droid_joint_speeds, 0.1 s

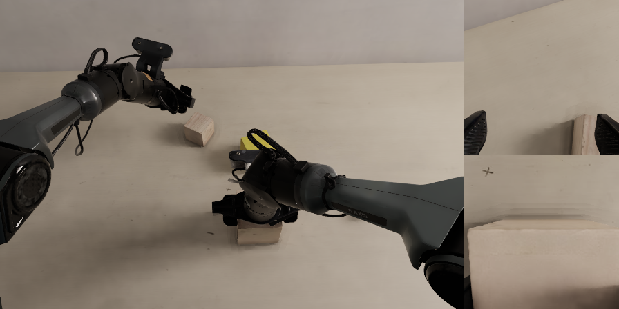R joints 49 109 -66 -12 45 53, 278 -52 55, 20 -1 -98, 3 -100 2, 80. L joints -19 125 -93 -15 23 19, 540 130 109, 60 -25 -76, -38 -93 0, 85. Camera -8 0 684, 56 -1 -83, -1 -100 0

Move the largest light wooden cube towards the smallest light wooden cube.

[-0.78, -0.15, -0.04, 0.17, 0.06, -0.89, 0.60, 0.00, 0.00, 0.00, 0.00, 0.00, 0.00, 0.14]
